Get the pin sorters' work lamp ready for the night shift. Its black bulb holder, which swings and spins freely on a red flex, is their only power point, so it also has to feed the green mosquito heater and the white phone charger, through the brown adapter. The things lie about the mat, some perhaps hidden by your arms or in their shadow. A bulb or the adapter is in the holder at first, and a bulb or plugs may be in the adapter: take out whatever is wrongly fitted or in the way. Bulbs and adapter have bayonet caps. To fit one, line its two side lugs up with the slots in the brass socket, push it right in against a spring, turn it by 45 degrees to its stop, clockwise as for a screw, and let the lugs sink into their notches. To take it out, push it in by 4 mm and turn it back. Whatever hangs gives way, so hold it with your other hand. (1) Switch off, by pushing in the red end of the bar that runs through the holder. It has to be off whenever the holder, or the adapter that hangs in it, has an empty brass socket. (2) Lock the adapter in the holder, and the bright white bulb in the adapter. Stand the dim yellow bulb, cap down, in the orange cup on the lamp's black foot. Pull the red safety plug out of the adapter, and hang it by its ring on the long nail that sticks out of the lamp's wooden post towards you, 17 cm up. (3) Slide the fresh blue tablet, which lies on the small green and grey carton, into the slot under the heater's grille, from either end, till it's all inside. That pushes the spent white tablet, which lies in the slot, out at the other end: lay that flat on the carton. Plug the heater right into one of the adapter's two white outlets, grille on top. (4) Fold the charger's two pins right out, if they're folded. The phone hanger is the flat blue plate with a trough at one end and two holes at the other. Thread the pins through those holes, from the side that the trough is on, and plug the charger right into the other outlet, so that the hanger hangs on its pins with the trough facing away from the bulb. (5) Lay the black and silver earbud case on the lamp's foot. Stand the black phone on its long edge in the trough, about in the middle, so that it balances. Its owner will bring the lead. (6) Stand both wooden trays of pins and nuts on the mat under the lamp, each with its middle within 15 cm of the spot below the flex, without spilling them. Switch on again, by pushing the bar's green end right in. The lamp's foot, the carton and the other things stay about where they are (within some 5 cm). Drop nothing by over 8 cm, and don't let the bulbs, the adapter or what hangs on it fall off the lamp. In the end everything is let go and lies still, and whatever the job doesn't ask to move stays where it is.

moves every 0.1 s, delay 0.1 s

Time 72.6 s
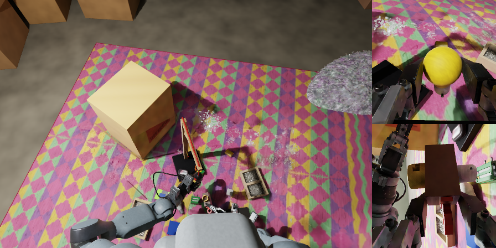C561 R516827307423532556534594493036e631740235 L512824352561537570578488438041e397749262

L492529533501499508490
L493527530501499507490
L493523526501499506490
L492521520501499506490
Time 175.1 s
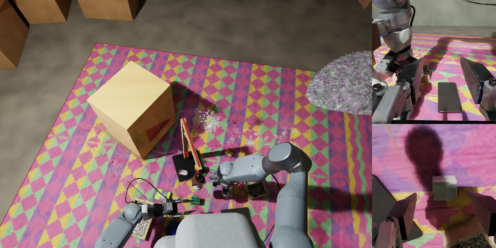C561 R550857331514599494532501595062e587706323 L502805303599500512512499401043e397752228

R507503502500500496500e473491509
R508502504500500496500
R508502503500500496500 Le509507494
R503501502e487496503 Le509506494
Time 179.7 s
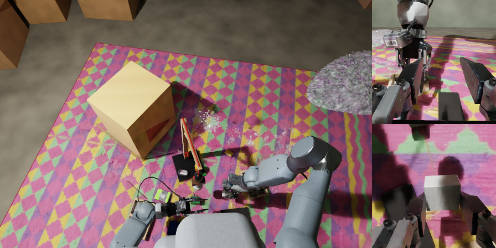C561 R545841323467594497518509598038e602685319 L517805304599500513513499401043e409761224

R486474487501497519490 Le507503495
R486474488501496519490
R487474487501497519490
R489475488502497519490
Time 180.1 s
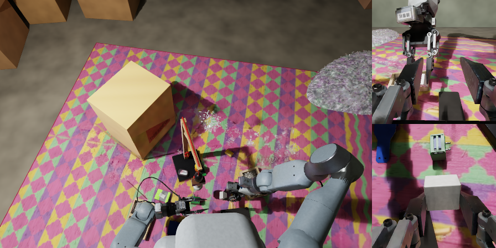C561 R538830318443582497509510599038e615685310 L517805304599500513513499401043e411761223

R489476488502497519490e525511479
R489477487501496519490e524515478
R488476489501497519490 Le506503496
R488476491502497519490 Le507503496
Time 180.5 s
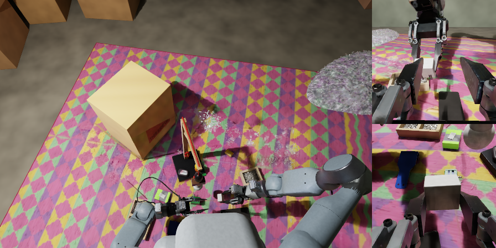C561 R533819313423563495501509600038e624689302 L517805304599500512512499401043e411762223

R488477489502496519490
R490479490501497517490e518526477
R492483491501498514490e519526474
R493485496501499512490
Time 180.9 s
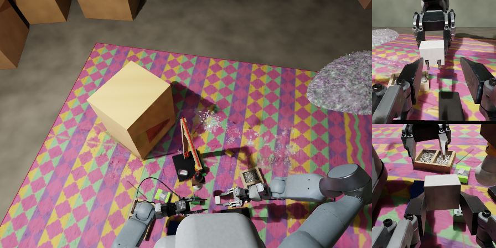C561 R528810308410542491493506600038e629696296 L517805304599500513513499401043e412762222

R494491498501499507490
R496494498501499505490e510516483 Le506503497
R496492496501499506490e514520475 Le507503496
R496492498500500507490
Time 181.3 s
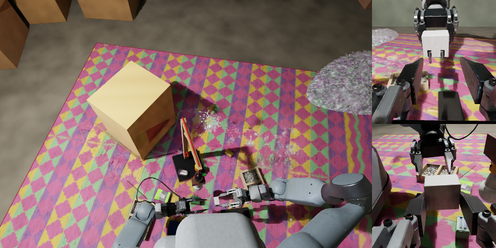C561 R526805306406532489490503599038e632702290 L517805304599500512512499401043e413763221

R496493499500500506490
R497494500500500505490
R497494499501500505490
R497493499501500505490
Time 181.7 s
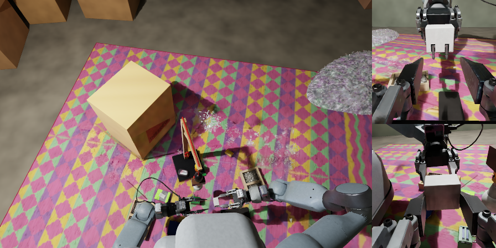C561 R525803305404525488488502599038e635708284 L517805304599500513513499401043e414763221

R498494499500500504490
R499497500 Le505502498
Le505502498
hold
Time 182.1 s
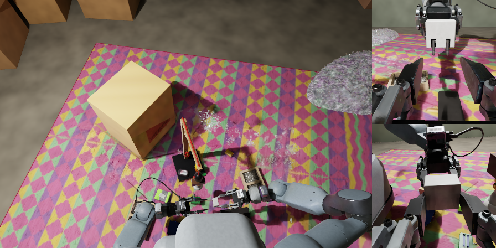C561 R524801305403521487487501599038e636712280 L517805304599500512512499401043e415763220

hold
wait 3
L506500501
L511500501
L512499502
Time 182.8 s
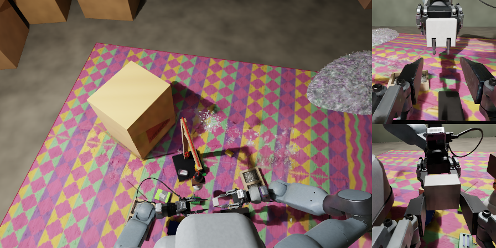C561 R524801305403521488488501599038e636712279 L518805304599500513513499401043e416764220

L507498502
L506498502
L507499502500500501500
L509498502
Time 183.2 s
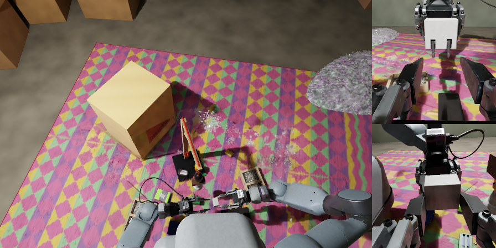C561 R524801305403521488488501599038e636712279 L521806305599501513513499401043e417765220

L509497503
L509498502
L505498502
L502498501
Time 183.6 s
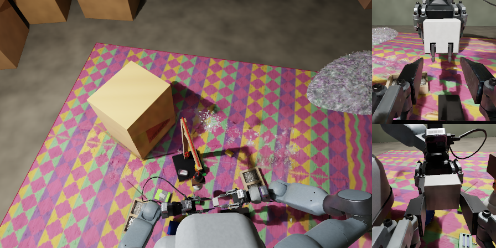C561 R524801305403521488488501599038e636712279 L524805305599501513513499401043e419765221

L501498501500500500460
L501498501500500500460
L500499501500500500469
L500499501501500500479
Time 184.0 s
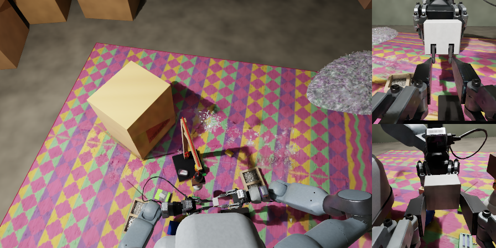C561 R524801305403521488488501599038e637712279 L524805305599501513513498401022e418765221

L500499501501500500479
L500499501500500500479
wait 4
R500500500501500492490 L499499500500500508490
R500499500502500484490 L498500500498500516490
R498494501503500482490 L497494500499500517490
R498494501504500483490e512482482 L497494500499501517490
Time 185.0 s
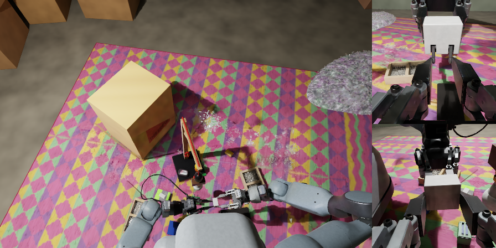C561 R524802305407536488488502599038e639707276 L524807305598516512513498401022e415763220

R498494500504499483490e509486484 L497494500499501518490
R498494500503499482490 L497494500499500518490e480490509
R498495501503499482490 L497494500499500518490e482491513
R499495501504499482490 L498495501499501518490
